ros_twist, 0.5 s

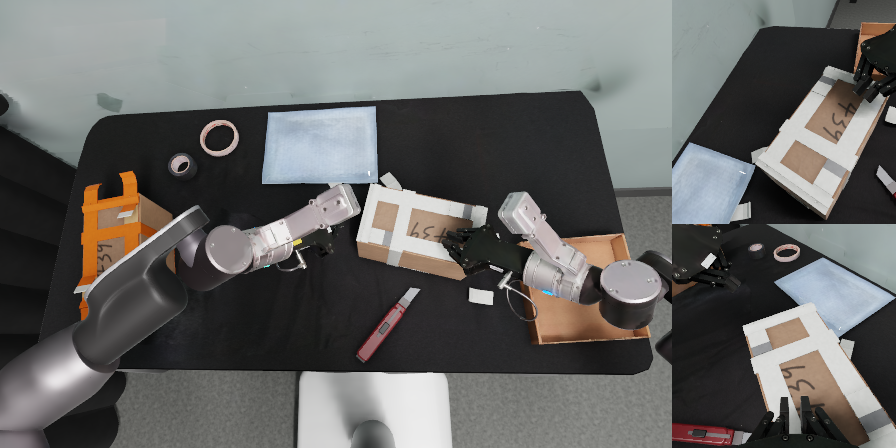R 458 -137 193, 43 75 -50, 82 -56 -15, 9. L 487 53 194, 42 -57 -70, -89 -42 -19, 0. Camera 288 -4 863, 28 9 -96, 2 -100 -8

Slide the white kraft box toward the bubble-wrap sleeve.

right_twist: {linear: {x: -0.116, y: 0.116, z: -0.046}, angular: {x: 0.68, y: 0.60, z: -0.45}}
right_gripper: {position: 0.053}
left_twist: {linear: {x: 0.024, y: 0.273, z: 0.075}, angular: {x: 0.38, y: -0.19, z: -0.17}}
left_gripper: {position: 0.017}
